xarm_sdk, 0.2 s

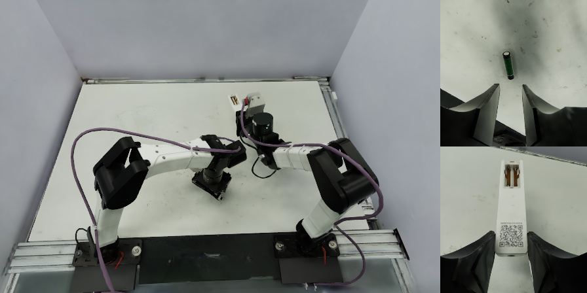R 420 -137 128, 93 25 -26, 27 -96 1, 36. L 174 -40 42, 6 9 -99, 82 -58 0, 31. Camera -185 -26 867, 55 -2 -83, -4 -100 1
right.set_servo_cartesian([420.0, -137.4, 127.7, 177.0, -75.2, 18.3])
right.set_gripper_position(340)
left.set_servo_cartesian([174.3, -39.7, 41.6, 180.0, -6.4, 54.7])
left.set_gripper_position(290)

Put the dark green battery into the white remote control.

right.set_servo_cartesian([419.7, -137.1, 127.6, 177.0, -75.2, 18.3])
right.set_gripper_position(0)
left.set_servo_cartesian([174.7, -39.6, 33.5, 180.0, -6.1, 54.2])
left.set_gripper_position(288)
